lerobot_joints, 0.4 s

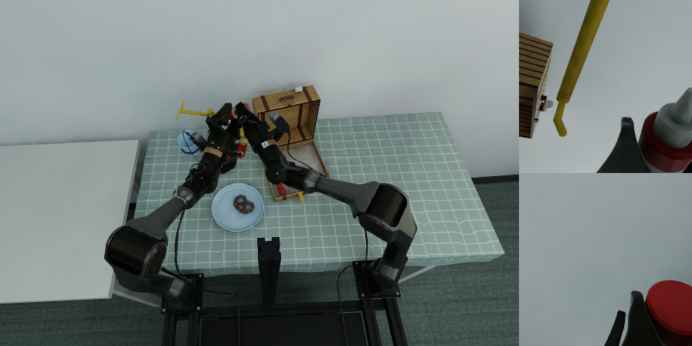R joints 54 106 -78 50 -40 14, 412 70 346, 93 36 10, 24 -37 -90, 34. L joints -26 86 -49 -6 -40 -107, 413 105 334, 92 -37 14, 1 36 93, 48. Camera -155 49 981, 50 -1 -87, -7 -100 -2
{"right_j1.pos": 53.8, "right_j2.pos": 106.0, "right_j3.pos": -78.5, "right_j4.pos": 50.4, "right_j5.pos": -40.1, "right_j6.pos": 14.0, "right_grip.pos": 34, "left_j1.pos": -25.9, "left_j2.pos": 86.4, "left_j3.pos": -49.4, "left_j4.pos": -6.1, "left_j5.pos": -39.5, "left_j6.pos": -107.3, "left_grip.pos": 48}

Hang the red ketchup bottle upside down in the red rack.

{"right_j1.pos": 53.8, "right_j2.pos": 106.1, "right_j3.pos": -78.5, "right_j4.pos": 50.3, "right_j5.pos": -40.0, "right_j6.pos": 14.0, "right_grip.pos": 0, "left_j1.pos": -26.3, "left_j2.pos": 84.4, "left_j3.pos": -46.8, "left_j4.pos": -6.8, "left_j5.pos": -40.0, "left_j6.pos": -106.8, "left_grip.pos": 50}
